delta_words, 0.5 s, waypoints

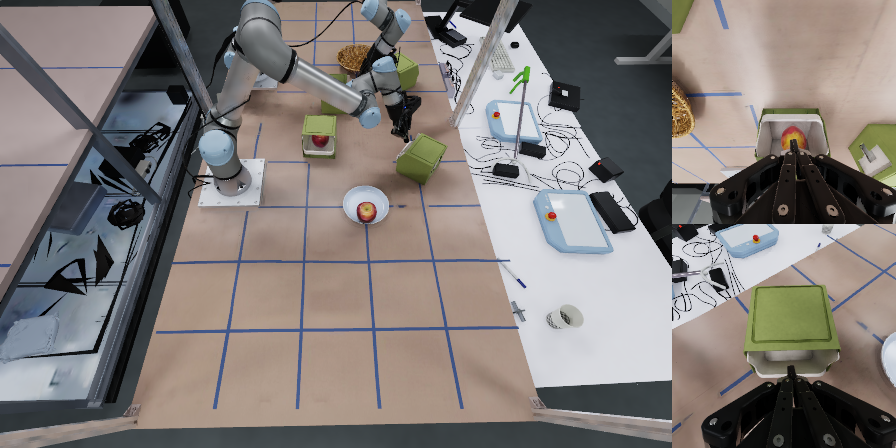R 295 887 905, 41 87 -29, -60 1 -80, 0. L 106 867 1273, -51 86 2, -3 1 -100, 0. Camera 1005, 0 87 49, 100 0 0

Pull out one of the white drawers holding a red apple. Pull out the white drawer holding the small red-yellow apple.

R right 15 down 53 near 13 tipaway 0 open 1 L left 44 down 78 away 2 tipaway 0
